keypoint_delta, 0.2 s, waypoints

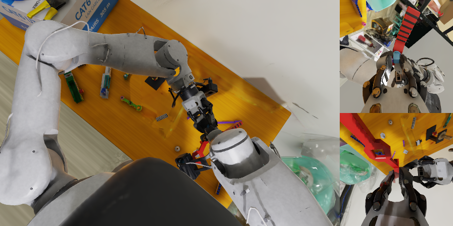R 124 695 97, -5 96 28, -48 -26 84, 12. L 126 709 137, 54 30 -79, 60 -79 11, 17. Camera 1039, 0 97 25, 100 0 0

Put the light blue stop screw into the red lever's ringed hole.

R500500500494497510505503490 L497502499494493495515495507
